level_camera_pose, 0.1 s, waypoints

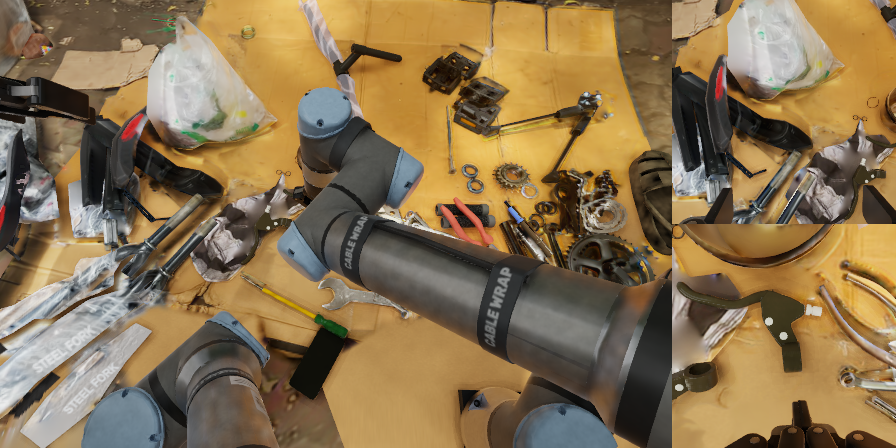R -37 666 332, -4 100 0, 99 4 -12, 0. L -360 330 305, 0 88 47, 100 2 -3, 87. Camera 768, -2 91 42, 100 2 0
R491666333496600500599504488000 L410583326500588547600502497087

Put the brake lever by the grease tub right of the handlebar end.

R491668335495600500599504488040
